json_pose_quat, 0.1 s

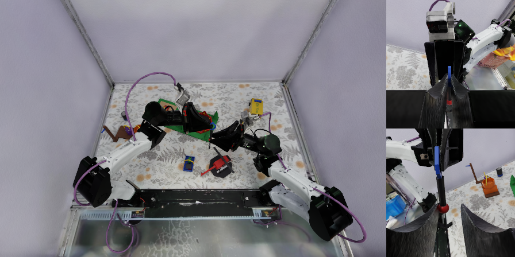R 179 -56 304, 25 93 26, 90 -12 -42, 34. L 197 -35 367, -7 -99 15, -91 13 38, 4. Camera -170 14 965, 51 2 -86, 0 -100 -2
{"right": {"position": [0.179, -0.056, 0.304], "rotation": [0.612, -0.554, -0.252, -0.505], "gripper": 0.034}, "left": {"position": [0.197, -0.035, 0.367], "rotation": [0.647, 0.529, -0.380, 0.396], "gripper": 0.004}}

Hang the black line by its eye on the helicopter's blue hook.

{"right": {"position": [0.179, -0.054, 0.315], "rotation": [0.613, -0.541, -0.256, -0.515], "gripper": 0.035}, "left": {"position": [0.197, -0.034, 0.372], "rotation": [0.647, 0.524, -0.383, 0.400], "gripper": 0.000}}
